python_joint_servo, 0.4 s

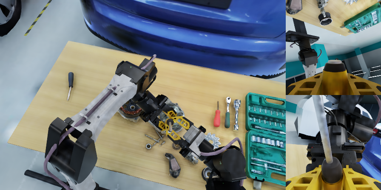R joints 25 67 23 52 -39 -14, 260 6 281, 43 90 12, 84 -44 31, 22. L joints -16 104 91 -79 55 -67, 281 9 227, -24 -78 -58, 83 -47 30, 22. Camera 47 37 824, 46 12 -88, 26 -97 0
right.servo_j([0.430, 1.162, 0.404, 0.901, -0.685, -0.236])
right.gripper.move(0.022)
left.servo_j([-0.281, 1.813, 1.595, -1.386, 0.960, -1.162])
left.gripper.move(0.022)

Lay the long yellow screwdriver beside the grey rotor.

right.servo_j([0.430, 1.162, 0.404, 0.901, -0.685, -0.238])
right.gripper.move(0.000)
left.servo_j([-0.283, 1.810, 1.610, -1.387, 0.974, -1.167])
left.gripper.move(0.053)
